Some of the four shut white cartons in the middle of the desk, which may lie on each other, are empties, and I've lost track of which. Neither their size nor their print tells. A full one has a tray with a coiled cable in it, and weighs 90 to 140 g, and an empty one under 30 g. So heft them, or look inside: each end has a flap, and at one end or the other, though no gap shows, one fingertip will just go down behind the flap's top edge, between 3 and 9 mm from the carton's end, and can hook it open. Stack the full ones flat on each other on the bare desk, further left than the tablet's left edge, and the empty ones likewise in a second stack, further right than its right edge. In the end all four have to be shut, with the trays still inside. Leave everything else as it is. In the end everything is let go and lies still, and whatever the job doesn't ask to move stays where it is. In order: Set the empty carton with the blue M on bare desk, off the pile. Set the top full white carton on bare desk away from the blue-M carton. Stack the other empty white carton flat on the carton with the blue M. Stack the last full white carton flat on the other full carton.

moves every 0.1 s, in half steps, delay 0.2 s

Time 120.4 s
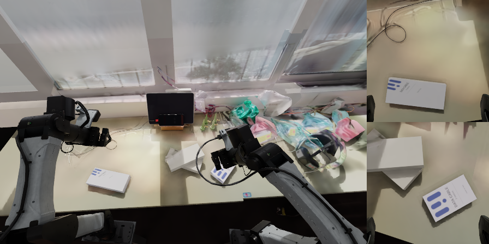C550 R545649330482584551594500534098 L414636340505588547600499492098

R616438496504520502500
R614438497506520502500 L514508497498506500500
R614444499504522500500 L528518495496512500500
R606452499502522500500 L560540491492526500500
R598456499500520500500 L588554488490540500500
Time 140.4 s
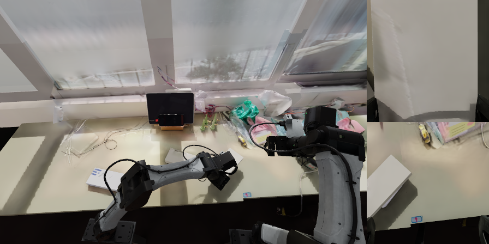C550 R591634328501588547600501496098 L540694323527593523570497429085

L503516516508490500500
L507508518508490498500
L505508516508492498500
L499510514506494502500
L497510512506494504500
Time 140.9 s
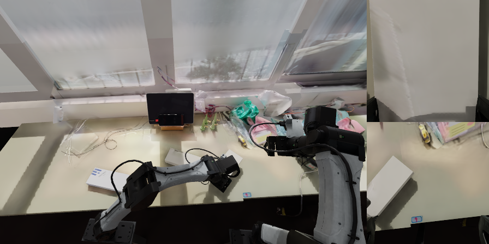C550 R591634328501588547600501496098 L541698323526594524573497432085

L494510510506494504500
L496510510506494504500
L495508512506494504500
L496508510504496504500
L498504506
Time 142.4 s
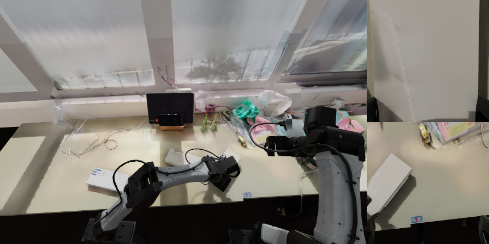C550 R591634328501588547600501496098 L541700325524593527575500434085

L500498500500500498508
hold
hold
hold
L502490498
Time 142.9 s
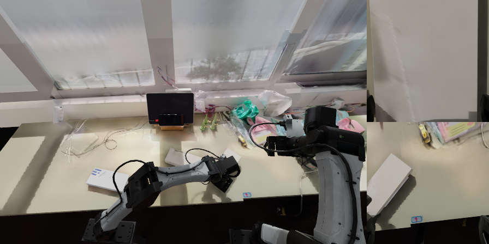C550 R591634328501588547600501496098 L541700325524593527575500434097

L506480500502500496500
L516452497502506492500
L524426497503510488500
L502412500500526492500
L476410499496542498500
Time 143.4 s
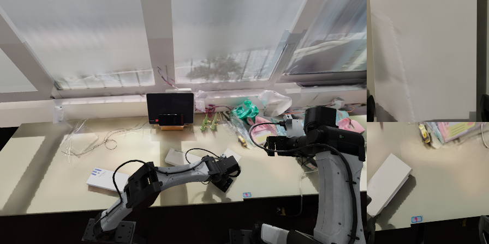C550 R591634328501588547600501496098 L542698325525593528575500434097

L433420517494562504500
L402424545494572502500
L379444572500582502500
L380464582504590502500
L384480586508596504500
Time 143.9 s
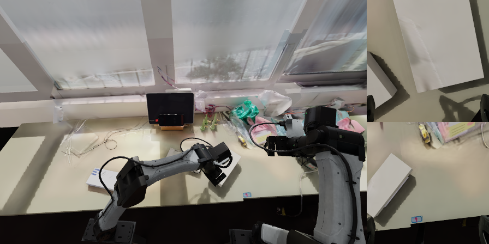C550 R591634328501588547600501496098 L531687330527595518556499417097

L386486584510600504500
L384490578512598505500
L385492574512594505500
L393500563508586506500
L403506559504578506500
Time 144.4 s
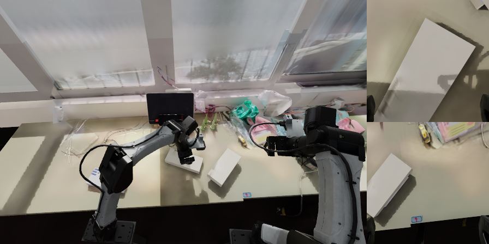C550 R591634328501588547600501496098 L503687351526596506512503401097

L420520542498564506500
L429532525490552506500
L456528508490538502500
L476520501492526498500
L494508500496518496500
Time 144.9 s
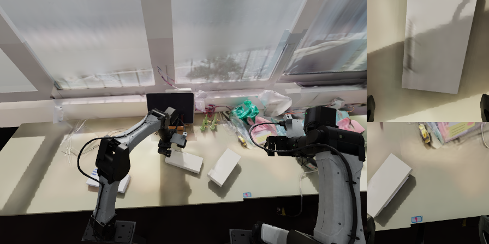C550 R591634328501588547600501496098 L482690361518598496477500403097

L500504498496512494500
L502504500496508494500
L502502500496504494500
L502502500496502494500
L502502500496502494500
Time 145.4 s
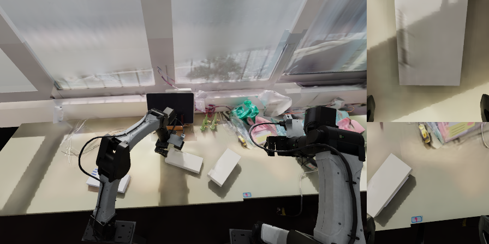C550 R591634328501588547600501496098 L480691361517598494468500405097

L502504498494502496500
L502504500496502496500
hold
hold
L502496500
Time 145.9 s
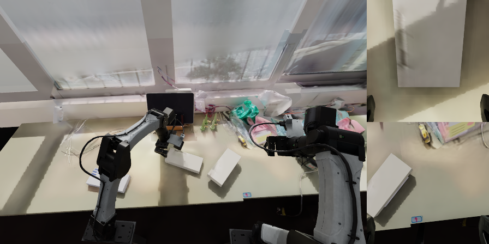C550 R591634328501588547600501496098 L480692361518598492468498405097

hold
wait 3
L494510492498502502500
L489522481494502504500
L487538477492502504500
L485554475490502506500
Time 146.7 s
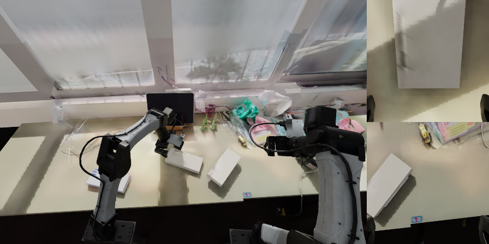C550 R591634328501588547600501496098 L481692361519598491467498406097

L489556483494502504500
L491558486
L496546494498502502500
L500534500500500500500
L498526498
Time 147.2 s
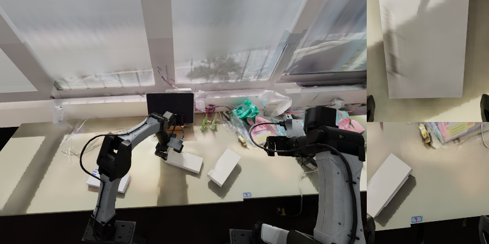C550 R591634328501588547600501496098 L480699361519598491466498406097

L494522490
L491524484494500504500
L491524484494500504500
L491524484494500504500
L491522484494500504500
L493516488
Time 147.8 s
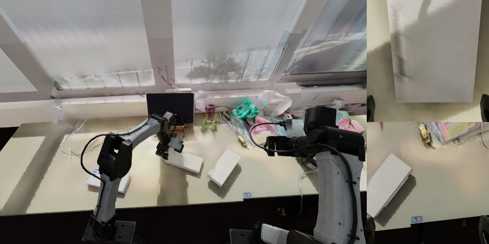C550 R591634328501588547600501496098 L481700362520598493466500406097

L496510494
L498506496
L498504498
hold
hold
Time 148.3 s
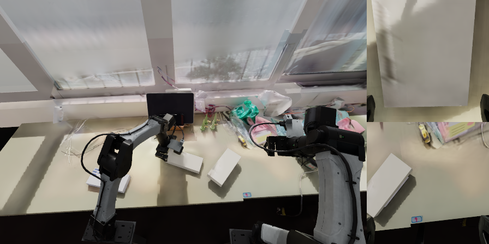C550 R591634328501588547600501496098 L480702360519598491466498406097

hold
L498508496
L496514492498500502500
L496514494
L500510500
L500512502
L500514500
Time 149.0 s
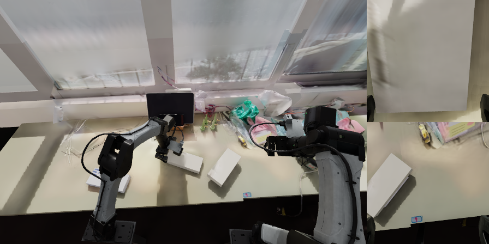C550 R591634328501588547600501496098 L480704360518598490466497406098

L498514498
L498514498
L500510502
L502504504502500500500
L502500506504500498495
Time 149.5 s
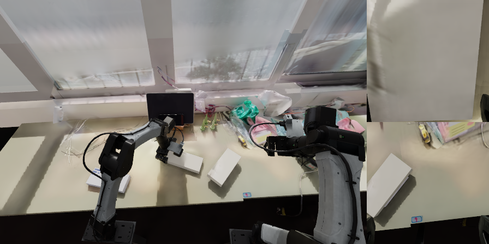C550 R591634328501588547600501496098 L480707360518598490466497406098

L502498504502500498495
L500496500500500500495
L500494500500500500495
L500494500500500500495
L500494500500500500495
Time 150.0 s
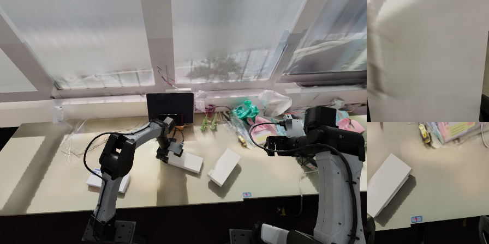C550 R591634328501588547600501496098 L480708360519598491466498406091

L500494500502500500495
L500494502502500500495
L500496500
L500496502
L500496502
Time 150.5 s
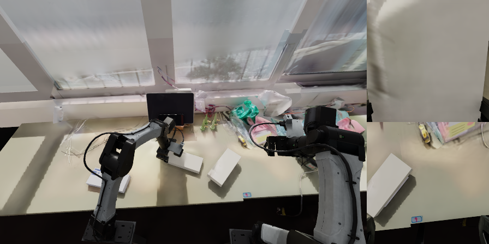C550 R591634328501588547600501496098 L480708360519598491466498406085

L502490506
L504484508504500498500
L507472512506500498500
L507462516508500496500
L509454516508500496500
L511444519510500496500
L509448514508500496500
L508454510506500494500
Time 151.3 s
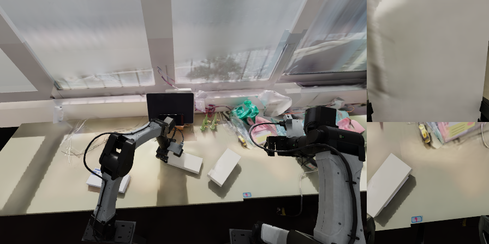C550 R591634328501588547600501496098 L479707360517598489466496406085

L510460508506500494500
L513460513508500492500
L515460515510500492500
L517460517510500490500
L515460517510500490500
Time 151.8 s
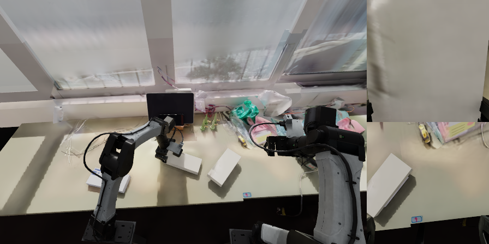C550 R591634328501588547600501496098 L478706359515598487466493406085

L517460517510500490500
L515464513508500492500
L510470510506500492500
L508480504504500494500
L504492500
hold
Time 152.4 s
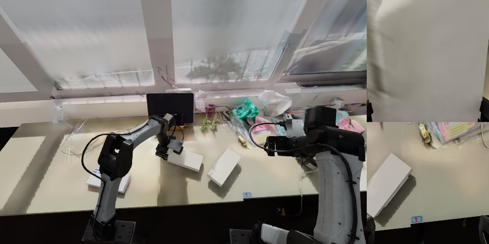C550 R591634328501588547600501496098 L480702361518598491466498406085

L500504498
L500504498
L498504498
L498504498
L498504498
L498504498
L498504498
L498504498
L498504498
L498464498
L498424498
L504388510
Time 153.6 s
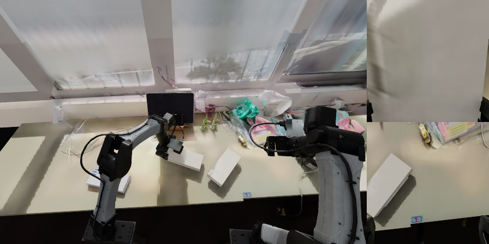C550 R591634328501588547600501496098 L480701360519598491466497406085

L511372521510500496500
L509504518510500496500
L509646518510500496500
L494610492494500504500
L478504465479500513500
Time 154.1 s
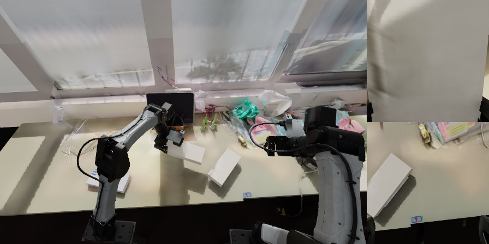C550 R591634328501588547600501496098 L482687363522597497466505406085

L492446490494500506500
L509456522508500498500
L507488514506500498509
L502498508
L502498508
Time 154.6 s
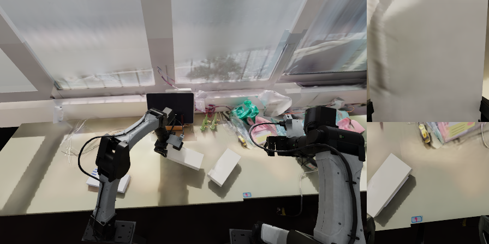C550 R591634328501588547600501496098 L480691360519598490466497406085

L500500506
L500500506
L500500506
L500500506
L500500506
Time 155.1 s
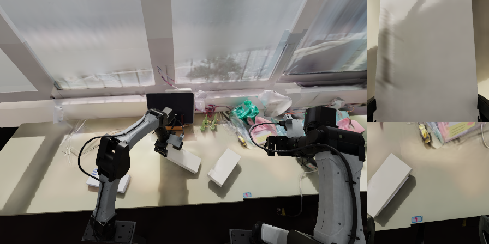C550 R591634328501588547600501496098 L480690360519598490466497406085

L498504502
L498504502
L498506500
L498506500
L498506500
L492520490496500504500
L487536481490500506500
L487550479490500506500
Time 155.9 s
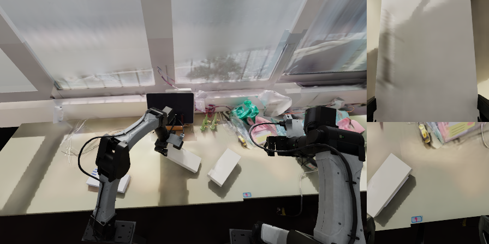C550 R591634328501588547600501496098 L481690360520598491466498406085

L487562479490500506500
L491564480492500506500
L493562482492500504500
L493556484492500504500
L495554486492500504500
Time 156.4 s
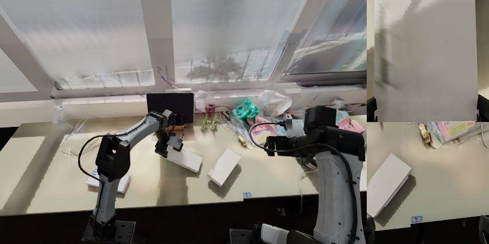C550 R591634328501588547600501496098 L480696361519598492466499406085

L497546488494500504500
L498542490494500502500
L495538486492500504500
L493536482490500504500
L493536480490500506500
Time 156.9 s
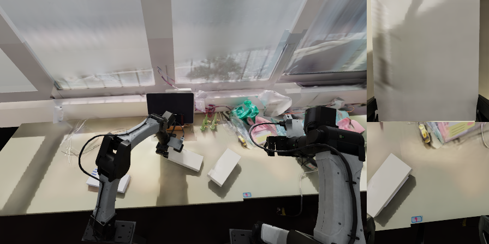C550 R591634328501588547600501496098 L481699363521598495466503406085

L493536480490500506500
L493536480490500506500
L493536480490500506500
L493530482490500504500
L495520486492500504500
L500508492
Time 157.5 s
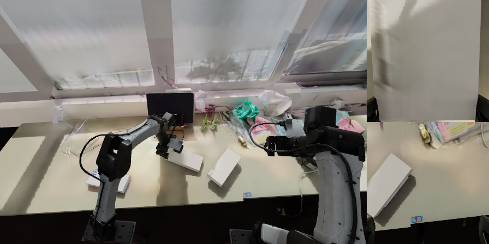C550 R591634328501588547600501496098 L480701362520598494466501406085

L500502494
hold
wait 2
L500500500500500500490
hold
hold
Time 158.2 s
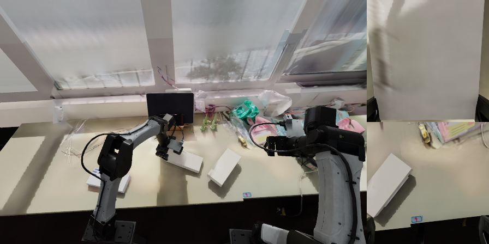C550 R591634328501588547600501496098 L480703361519598492466499406085

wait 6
L500492502500492500490
L500484504500484498490
L483470489496458502490
L467456476494436504490
L440446455494406510490
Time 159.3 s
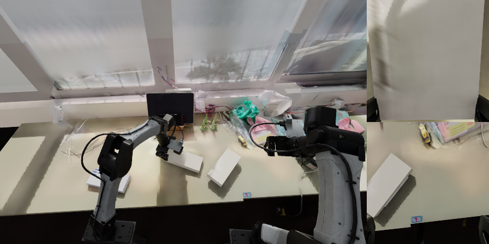C550 R591634328501588547600501496098 L480703360519598491469497405084

L417440448499384514490
L410444458507368512490
L413454474514358509490
L421460484520356503490
L427460487524354499490
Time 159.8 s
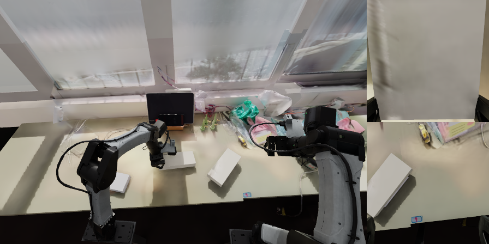C550 R591634328501588547600501496098 L467699347514599493527490404084

L430458493528354497490
L430456495530354495490
L430458495530354493490
L428458493530352491490
L428460493530352491490
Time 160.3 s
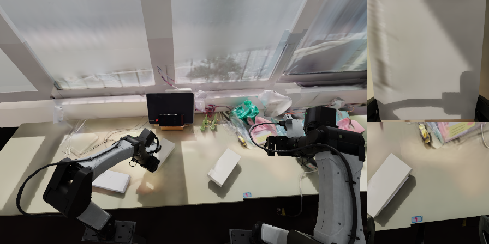C550 R591634328501588547600501496098 L454697339507599514591499458084

L426462492530352491490
L421468484526354491490
L419474478522354493490
L417480474520358497490
L416486470518362499490
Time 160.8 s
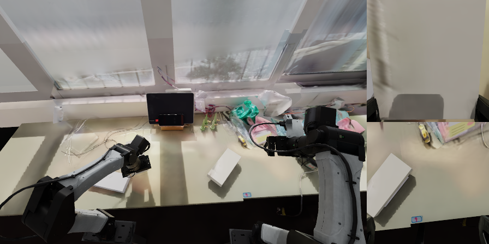C550 R591634328501588547600501496098 L442694333492597521591498542084

L418492464512378505490
L422498462508394510490
L436506465505424512490
L448514468503448514490
L465512486507472512490
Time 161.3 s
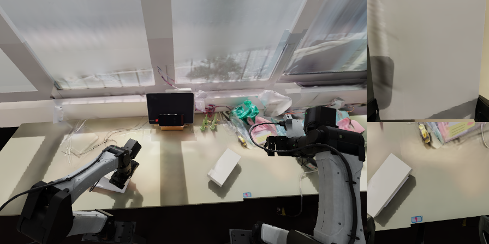C550 R591634328501588547600501496098 L429696323478597506537503593084

L476508501508484510490
L483500515512490507490
L487498519512494505490
L487496515510496506490
L487494513508496506490
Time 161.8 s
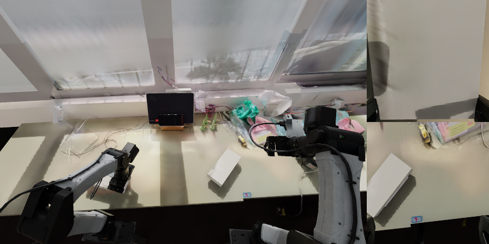C550 R591634328501588547600501496098 L426699319475597501521504598084

L486494511508496506490
L486494511508496506490
L486494511506498506490
L484494509506498506490
L486494509506498506490
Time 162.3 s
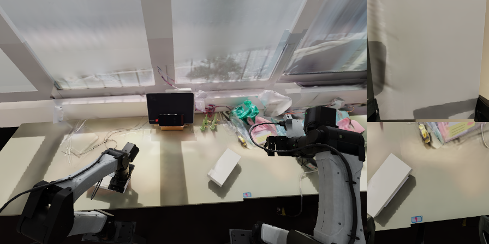C550 R591634328501588547600501496098 L426699320475597502520503598084

L490494506504500506490
L494494504
L496494504
L498496502
L500496502
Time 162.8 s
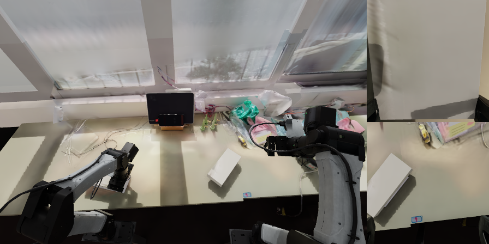C550 R591634328501588547600501496098 L424699321472596504520502598084

hold
hold
hold
hold
L502500502502500498515
L502500502502500498515
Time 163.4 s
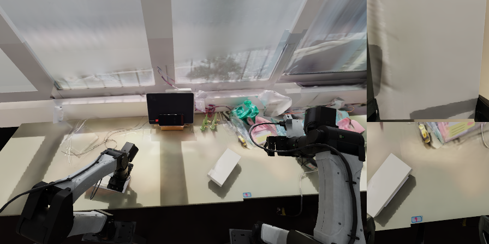C550 R591634328501588547600501496098 L424699321472596504520501598084

L502500500500500498510
L502502498
L504504498
L504504498
L506496504502500498500
L509488512504500496500
L511466521510498494500
L516444533516496493500
L532416537520496491500
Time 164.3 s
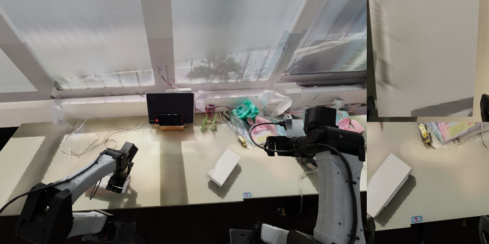C550 R591634328501588547600501496098 L423698322472596506519500598097

L544404532519494489500
L559404517514496491500
L566408503508498492500
L551428486498500496500
L535450476492498500500
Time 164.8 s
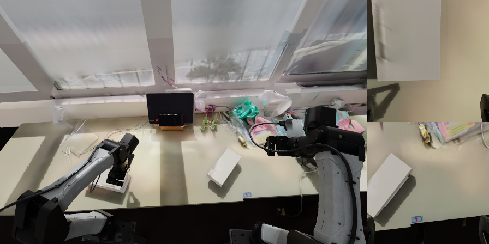C550 R591634328501588547600501496098 L429682325474596512519493598097

L517474475488498503500
L509488480490498502500
L508492492494498500500
L510494498
L512494501
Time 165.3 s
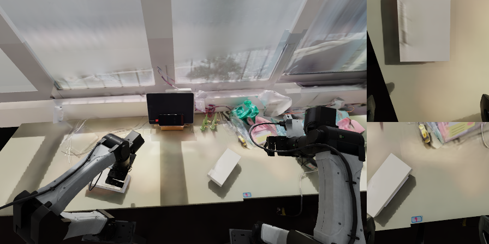C550 R591634328501588547600501496098 L432674320472596506520499598097

L512494501
L512494501
L512494503
L510498504
L506500502
hold
